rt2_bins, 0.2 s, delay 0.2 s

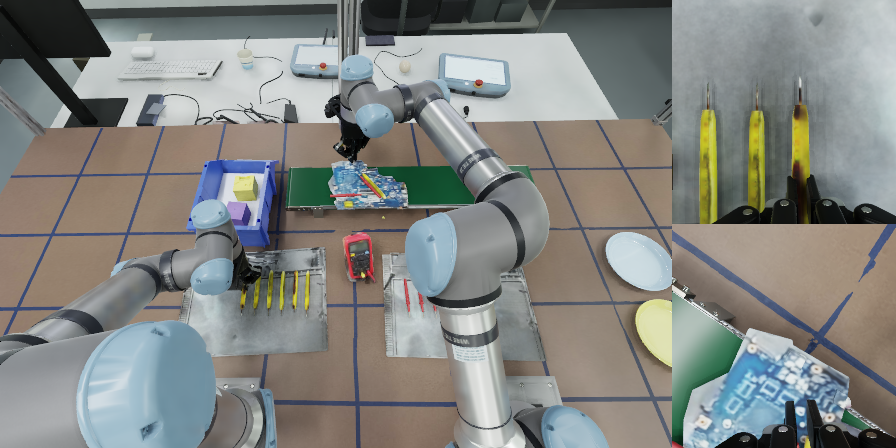R 743 -5 130, 0 0 -100, 58 -81 0, 12. L 364 311 28, -17 -1 -99, -2 100 0, 10. Camera 48 39 930, 50 1 -87, -1 -100 -1

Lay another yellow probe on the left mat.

0 128 128 127 128 128 128 220 128 128 129 128 128 128 190
